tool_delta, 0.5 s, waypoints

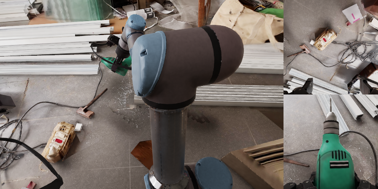R -135 686 716, -38 92 13, 35 1 94, 67. L -360 369 209, -28 85 44, -84 0 -55, 88. Camera 819, 0 79 61, 100 0 0

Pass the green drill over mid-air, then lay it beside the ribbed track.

R557465468521501451459
